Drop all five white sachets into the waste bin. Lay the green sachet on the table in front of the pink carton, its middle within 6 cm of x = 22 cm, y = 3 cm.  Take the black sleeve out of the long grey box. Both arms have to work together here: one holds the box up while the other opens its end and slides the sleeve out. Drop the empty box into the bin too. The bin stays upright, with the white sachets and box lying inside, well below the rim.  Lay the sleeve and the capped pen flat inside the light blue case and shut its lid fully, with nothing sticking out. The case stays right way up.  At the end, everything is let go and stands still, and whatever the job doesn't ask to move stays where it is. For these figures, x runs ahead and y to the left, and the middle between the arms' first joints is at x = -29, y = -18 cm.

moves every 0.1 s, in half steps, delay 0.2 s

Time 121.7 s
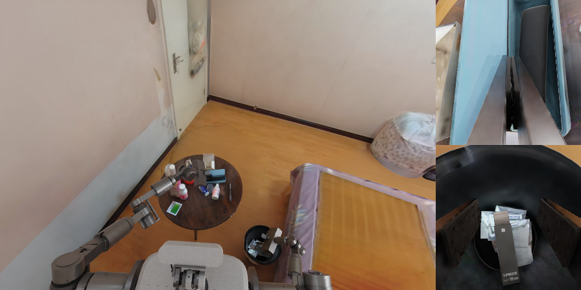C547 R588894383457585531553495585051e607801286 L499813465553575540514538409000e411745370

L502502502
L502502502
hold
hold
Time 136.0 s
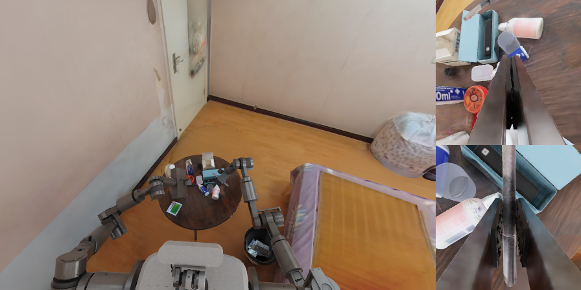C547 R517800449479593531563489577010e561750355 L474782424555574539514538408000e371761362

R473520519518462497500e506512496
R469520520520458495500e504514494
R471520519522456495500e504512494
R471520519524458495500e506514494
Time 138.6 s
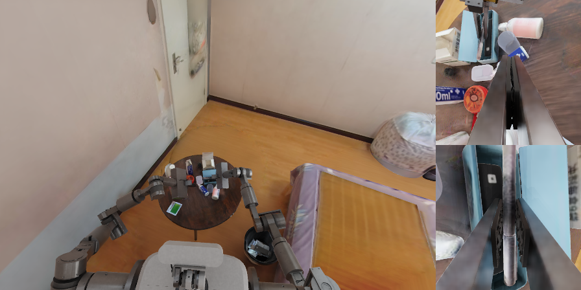C547 R504813460460581542494451587010e563754353 L474782424555574539514538408000e371761362

R502502502
R502504502500498500500
R502504502
R502502504
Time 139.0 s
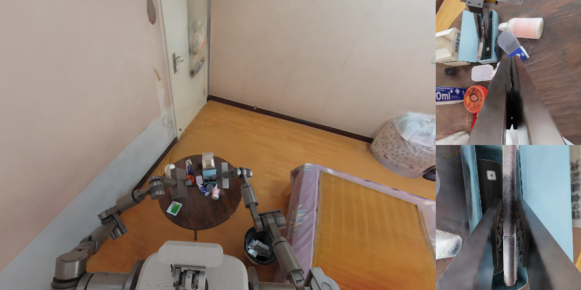C547 R504814461460581542494451587010e564754353 L474782424555574539514538408000e371761362

R502502504
R502502504
R500504502
R500502502500498502500
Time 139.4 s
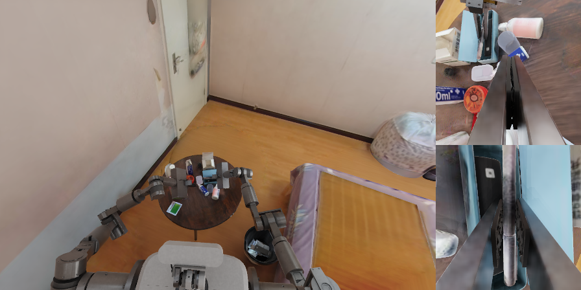C547 R504814461459581542493451587010e564753354 L474782424555574539514538408000e371761362

hold
hold
hold
hold
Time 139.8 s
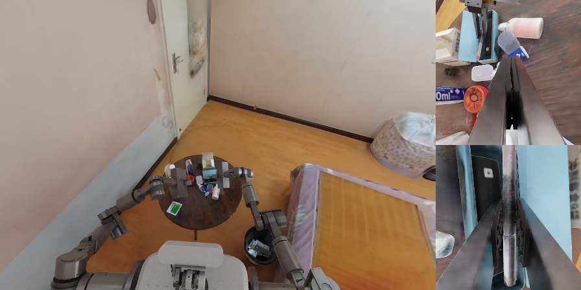C547 R504814462458580542493451587010e564752355 L474782424555574539514538408000e371761362

R508504506
R515508511
R515506513
R508504508
R504502502500500500504
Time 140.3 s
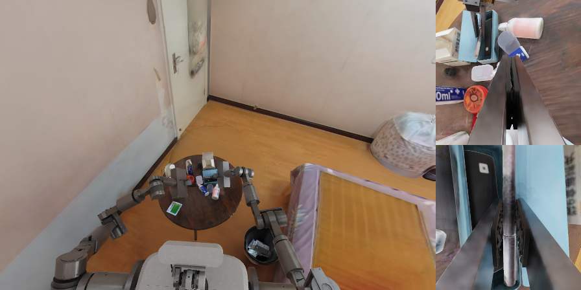C547 R505814464457580542494451587010e565751355 L474782424555574539514538408000e371761362

hold
hold
hold
hold
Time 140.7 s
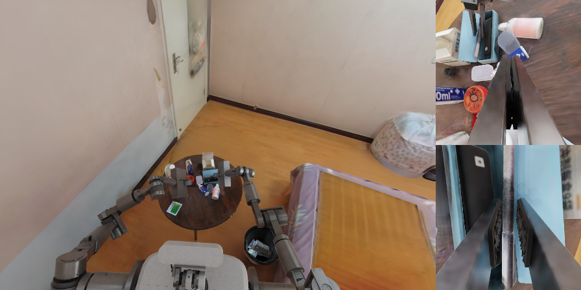C547 R506814465457579543494450587013e565750356 L474782424555574539514538408000e371761362

hold
R502492492
R503482486
R503488490
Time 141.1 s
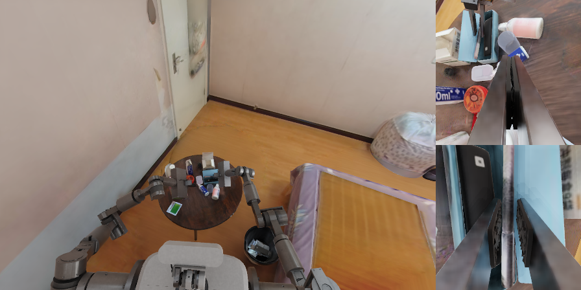C547 R506814464457580542494451587013e565750356 L474782424555574539514538408000e371761362

R502486490
R501482486
R501478486
R501482488
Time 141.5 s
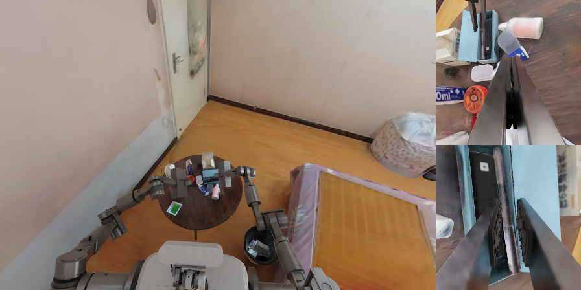C547 R507811462457580542493451587013e566753354 L474782424555574539514538408000e371761362

R502494494
hold
Re492496500
Re492496500
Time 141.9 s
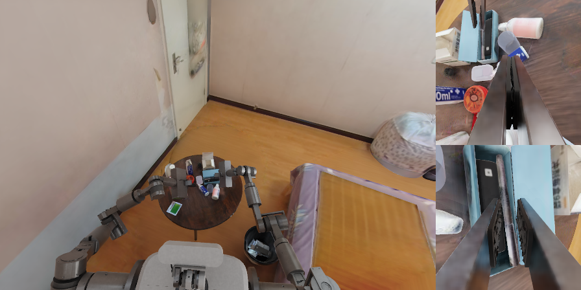C547 R508808460457580542493451587013e567756353 L474782424555574539514538408000e371761362

hold
hold
hold
hold
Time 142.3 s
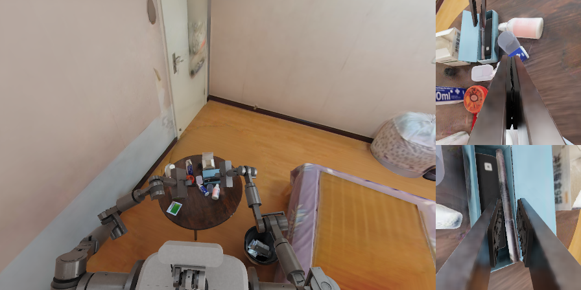C547 R509809460458580542493451587013e567756353 L474782424555574539514538408000e371761362

R508500508500500500495
R517502517500500500495
R519504519500500500495
R521502521500500500495
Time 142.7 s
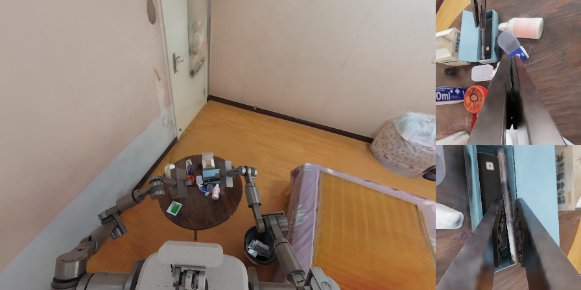C547 R509809461458581542493451587009e567755353 L474782424555574539514538408000e371761362

R521502519
R519500519
R519506517
R519510517
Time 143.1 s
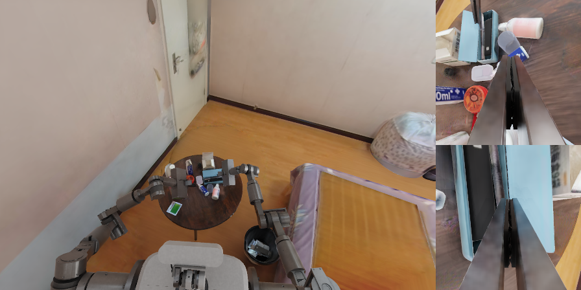C547 R513810465458581541493451587000e569751356 L474782424555574539514538408000e371761362

R517512517
R517510517
R510506509
R502508500
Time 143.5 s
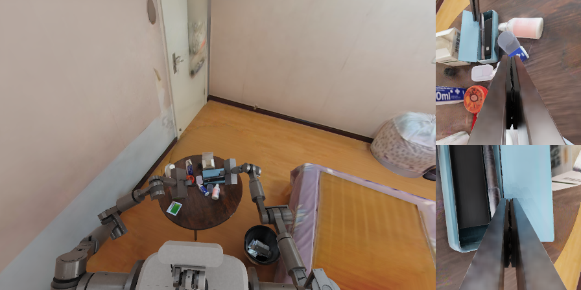C547 R517813468458580542493451587000e570746359 L474782424555574539514538408000e371761362

R500514496
R500516492
R502514490
R502500490
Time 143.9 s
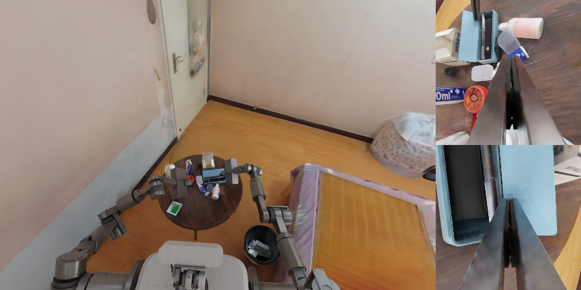C547 R519814469458580542493451587000e570745359 L474782424555574539514538408000e371761362

R502482490
R502476492
R500478490
R498476490
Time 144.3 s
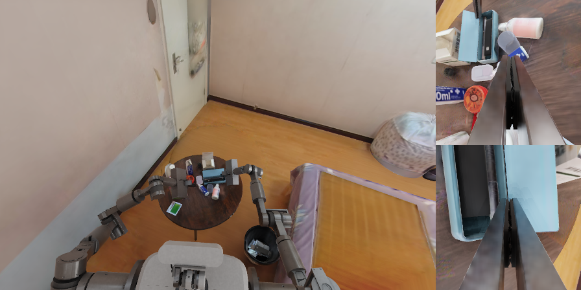C547 R519813467458580542494451587000e570750357 L474782424555574539514538408000e371761362

R496476490e484504493
R498480494e484500495
R498492496
hold
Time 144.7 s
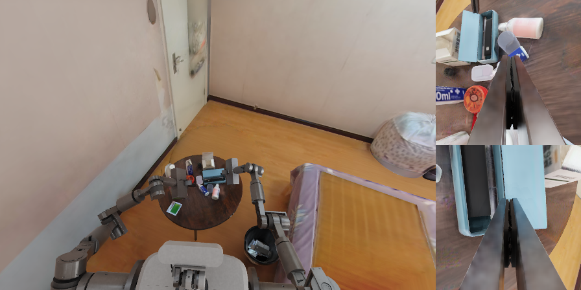C547 R519808465458580542493451587000e568752355 L474782424555574539514538408000e371761362

hold
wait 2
R500500502495508512509
R500498506489516525509
R498498506487516529512
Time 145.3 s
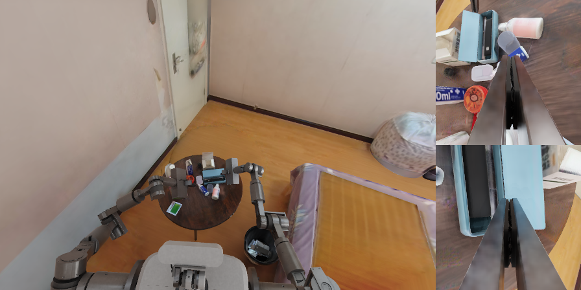C547 R519807465457580542495452587002e568752355 L474782424555574539514538408000e371761362

R500498506489518529509
R500498506489518529510
R500500506487518529508
R502496508487518529511
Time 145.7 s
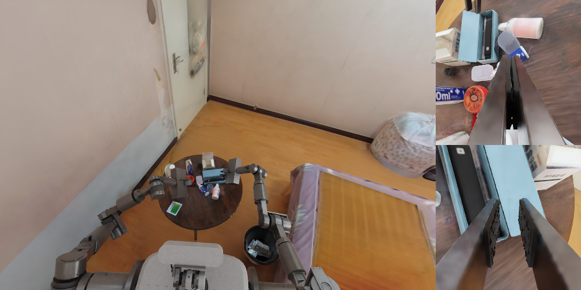C547 R518807466446573541516461591019e571752355 L474782424555574539514538408000e371761362

R500496506489518529509
R500498506489518529510
R502502504487516529508
R502498506488518531511
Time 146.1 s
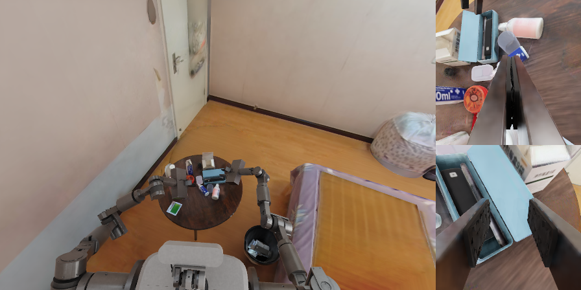C547 R518806467437564543535475590036e574754355 L474782424555574539514538408000e371761362

R500498508489518529509
R500500506489518529510
R502498506487518529508
R502500506487518529511
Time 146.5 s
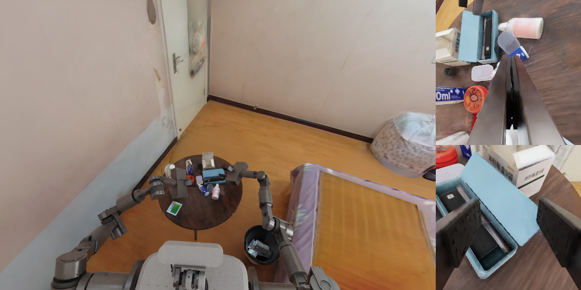C547 R518806469430553547551492586053e576757353 L474782424555574539514538408000e371761362

R502498506489518529509
R500500506487518529510
R500500506487518529508
R500498506489516529511
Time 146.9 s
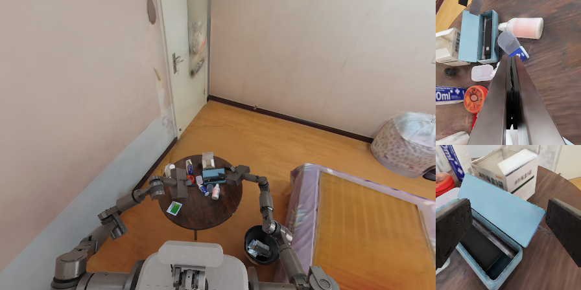C547 R520805470426542553562513577069e577761350 L474782424555574539514538408000e371761362

R500500504489516529509
R500498506487518529510
R498502504487518529508
R494502506493512518500
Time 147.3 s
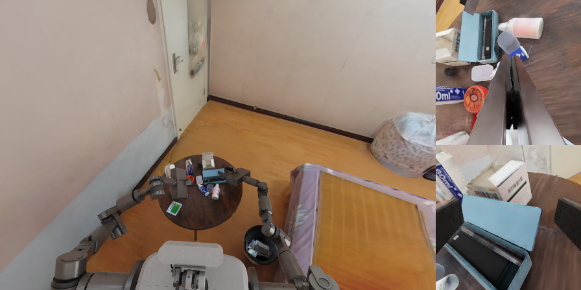C547 R520805472426531559567533567086e576764348 L474782424555574539514538408000e371761362

R490504508498504506500
R491502510500502502500
R493498510498502504500
R492500508
